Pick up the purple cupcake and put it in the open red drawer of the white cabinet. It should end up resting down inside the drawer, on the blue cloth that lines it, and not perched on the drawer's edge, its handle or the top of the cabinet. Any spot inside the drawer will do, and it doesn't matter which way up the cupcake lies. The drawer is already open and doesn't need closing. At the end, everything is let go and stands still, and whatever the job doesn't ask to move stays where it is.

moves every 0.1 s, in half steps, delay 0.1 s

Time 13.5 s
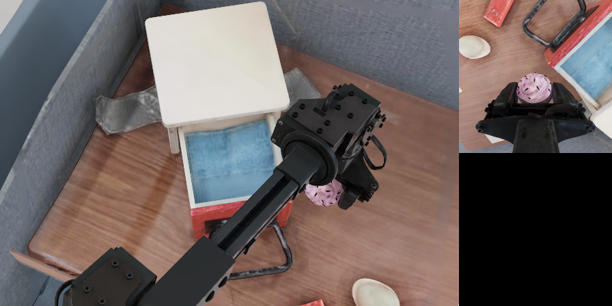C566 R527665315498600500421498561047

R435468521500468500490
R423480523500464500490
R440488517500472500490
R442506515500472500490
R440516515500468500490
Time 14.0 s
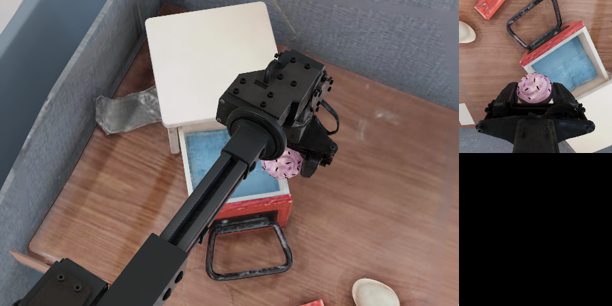C566 R515660320499600502409498541047

R442516515500470500490
R458516513502480500490
R471520509502490500490
R477520505500494500490
R479516504
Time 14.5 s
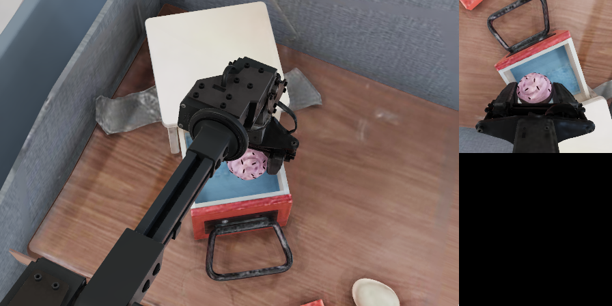C566 R506665322499600502404498527047

R481512504
R485510504
R485510504502494500490
R485510504
R486510502
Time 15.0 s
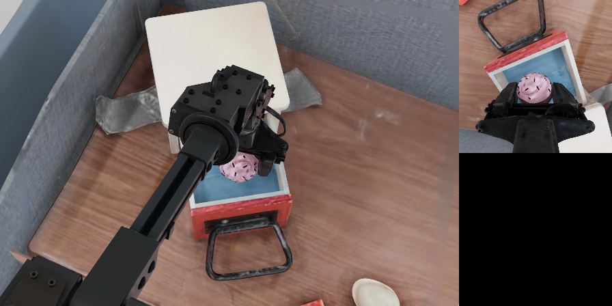C566 R504668322499600503403498525047

R485508504
R487504505
R490500503
R490496503
R490496503
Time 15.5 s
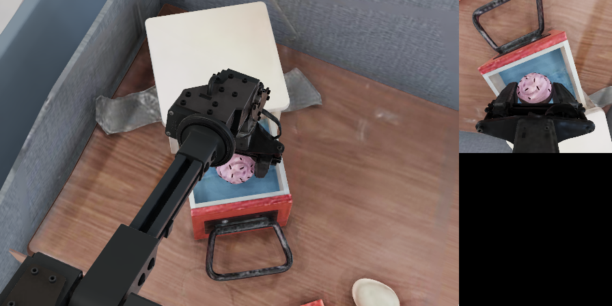C566 R503670323499600503403498524047

R492496501
R492496503
R494498501
R496498500
R498498500
hold
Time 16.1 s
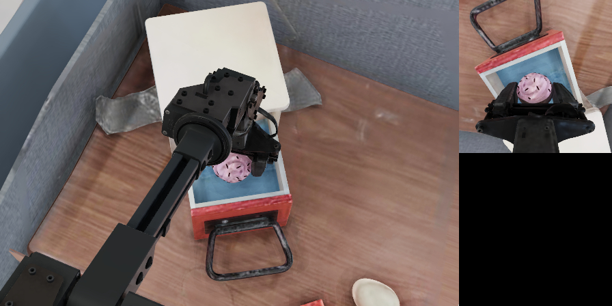C566 R502670323499600503403498523047

R498500500498500500514
R498500500498498500506
R500500500500500500505
hold
hold
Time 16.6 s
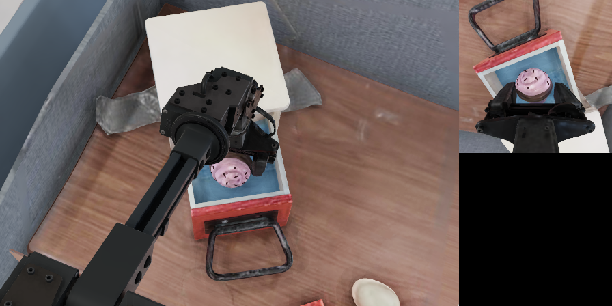C566 R502670323499600503403498522052

hold
R502492500
R502484500
R500476500
R500472500
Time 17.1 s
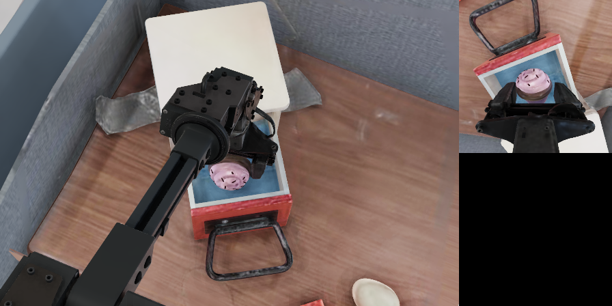C566 R501670322498600501403498522052

R500454500
R502438502
R502438504
R500444504
R500468502
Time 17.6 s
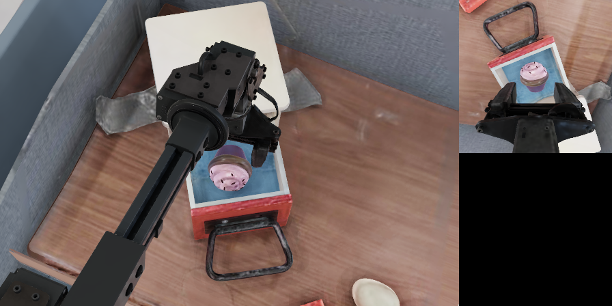C566 R501659322497600499403498523052

R500488502
R500496502
hold
hold
hold
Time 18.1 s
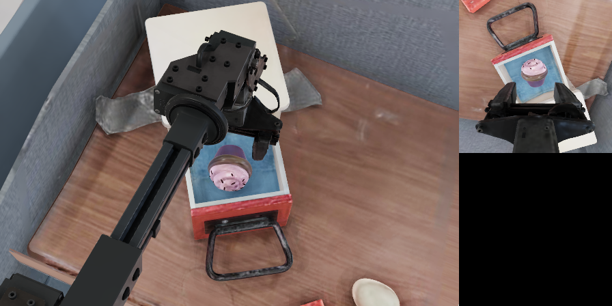C566 R501656322498600500403498523052

hold
hold
hold
hold
hold
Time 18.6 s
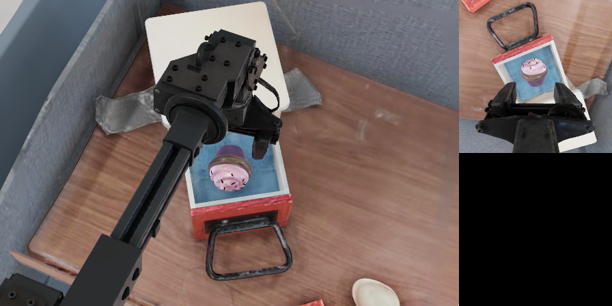C566 R501656322498600500403498523052

hold
hold
hold
hold
hold
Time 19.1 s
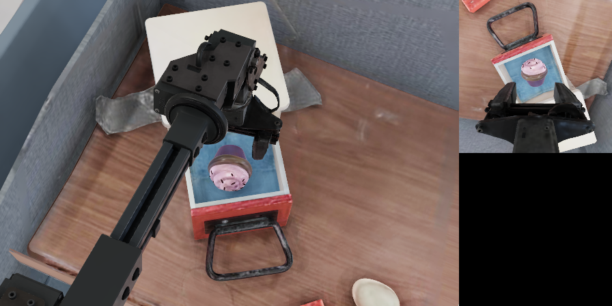C566 R501656322498600500403498523052

hold
hold
hold
hold
hold
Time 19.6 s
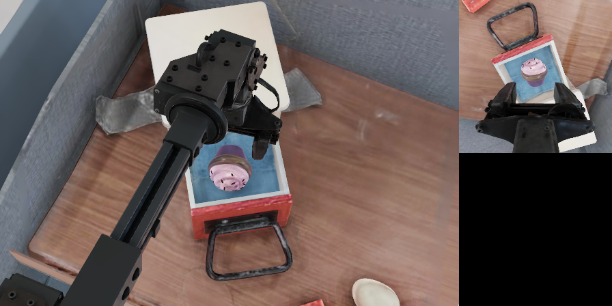C566 R501656322498600500403498523052

done
